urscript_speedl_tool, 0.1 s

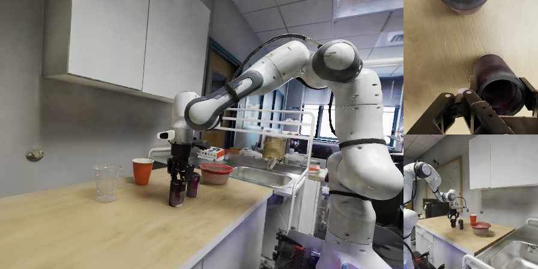R -66 244 716, 1 100 0, 67 -1 -75, 55. Camera 464, 1 6 100, 100 -9 0

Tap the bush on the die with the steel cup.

speedl(in_tool([0.007, -0.003, -0.111, 0.00, 0.00, 0.00]), a=5)
rq_move(213)
